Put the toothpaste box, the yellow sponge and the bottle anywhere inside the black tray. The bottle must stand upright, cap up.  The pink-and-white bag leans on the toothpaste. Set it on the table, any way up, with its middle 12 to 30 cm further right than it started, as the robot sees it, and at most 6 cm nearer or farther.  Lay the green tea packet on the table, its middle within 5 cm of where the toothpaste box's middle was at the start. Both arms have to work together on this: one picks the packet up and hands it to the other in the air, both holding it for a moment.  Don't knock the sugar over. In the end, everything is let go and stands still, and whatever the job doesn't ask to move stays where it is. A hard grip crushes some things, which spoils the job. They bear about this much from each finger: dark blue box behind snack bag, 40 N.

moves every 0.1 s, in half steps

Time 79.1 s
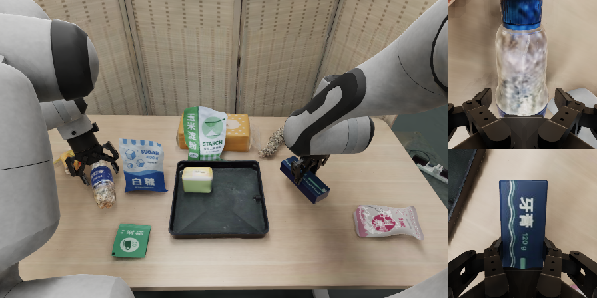C544 R564661391500600502586499551047e569521304 L408676399532589468590483541085e430543337

R500492492
R500492492
R498492494
R498490494
R498490496
R498490496
R498490496
R498490496
R500490496
R500492496
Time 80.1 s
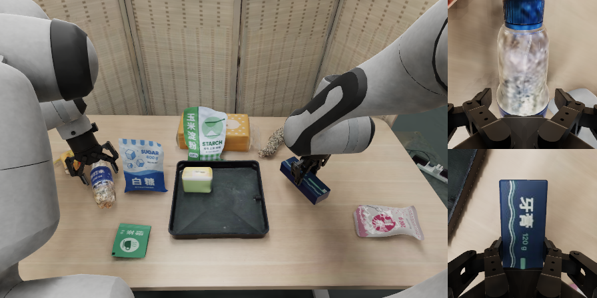C544 R564661390500600501586500551047e569521304 L407676398532589468589483541085e429543337

R500492500
R500496500
hold
hold
hold
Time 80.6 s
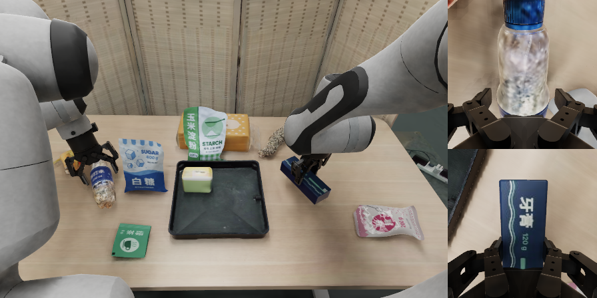C544 R564661390500600500586500551047e569520303 L407676398532589468589483541085e429543337

R470498492498490500500 L500500500500500500465
R443496483498478500500 L500500500500500500465
R445496485500480500500 L500500500500500500467
R433496478500474498500 L500500500500500500483
